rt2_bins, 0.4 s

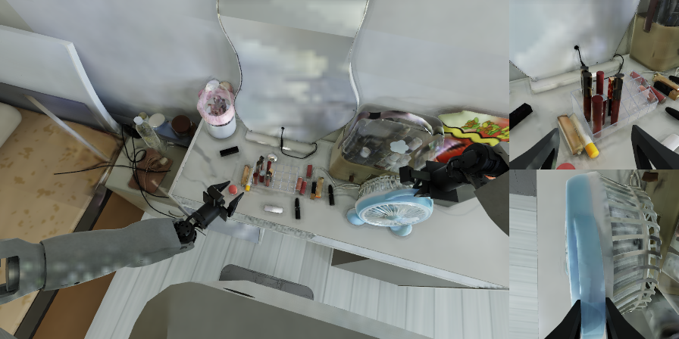R 484 -313 260, 0 8 -100, 99 13 1, 19. L 389 207 147, 87 -44 -21, -45 -89 0, 59. Base. Head 15 66. Camera 142 72 931, 39 10 -92, 26 -96 0

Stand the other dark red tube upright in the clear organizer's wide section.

0 124 130 127 130 131 129 243 128 128 128 128 128 128 84 128 128 128 128 128
